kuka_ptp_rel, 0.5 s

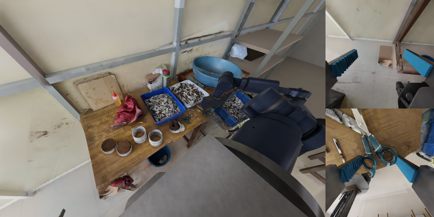R joints 104 -19 63 105 69 -83 -134, 316 -638 31, 0 0 -100, -38 -92 -1, 65. L joints -49 -92 104 -120 24 36 -19, 414 424 -108, 72 -1 -69, 0 -100 1, 92. Torso joints 557. Base. Head -38 50. Camera 139 -50 656, 51 -41 -76, -62 -78 1

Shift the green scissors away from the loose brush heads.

R: PTP_REL {A1 -3.25, A2 0.13, A3 0.91, A4 -3.63, A5 -0.37, A6 3.73, A7 0.78}
R: GRIP(53.2)
